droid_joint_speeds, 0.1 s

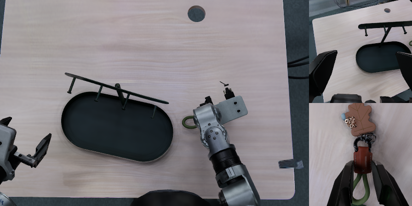R joints -48 -1 15 41 88 -3 -67, 307 -108 35, 20 -20 -96, -92 -37 -11, 23. L joints -5 47 54 -43 1 84 -83, 220 282 288, 76 -30 -57, -35 -94 3, 82. Camera 116 31 1065, 21 1 -98, 4 -100 0

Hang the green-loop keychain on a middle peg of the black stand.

[0.43, -0.14, 0.14, -1.17, -0.22, -0.15, -0.12, 0.77, 0.00, 0.00, 0.00, 0.00, 0.00, 0.00, 0.00, 0.00]
